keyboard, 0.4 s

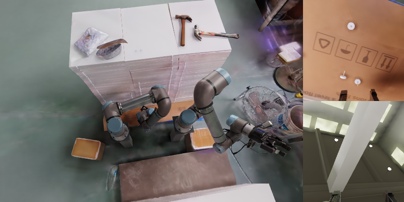R 682 892 92, 59 -47 -66, 81 38 45, 62. L -50 1887 649, -18 92 34, -89 0 -45, 33. Camera 2097, 0 92 38, 100 0 0

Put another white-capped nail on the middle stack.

R> x1 L> a8 f33 w16 x1
